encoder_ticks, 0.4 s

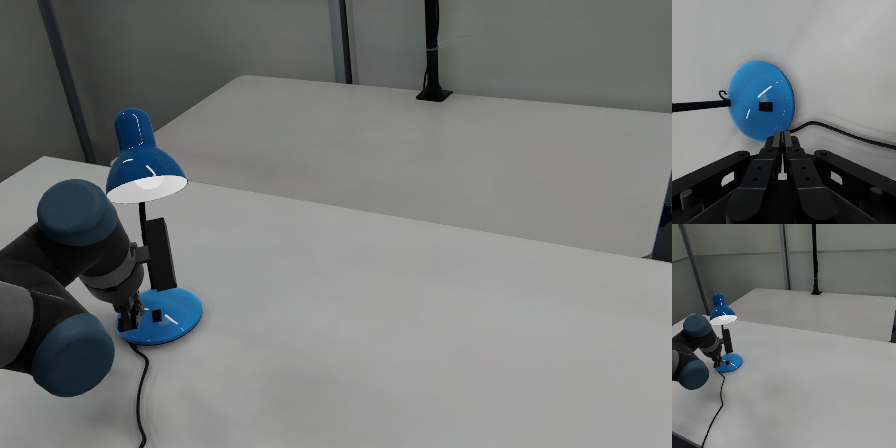R joints -196 -85 132 -153 -63 32, 512 107 119, 36 36 -86, -60 -62 -51, 2. Camera 11 -633 747, 68 50 -53, 54 -84 -10
-182,1081,3548,308,1326,2411,2

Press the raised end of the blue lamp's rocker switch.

-153,1184,3545,166,1357,2463,0
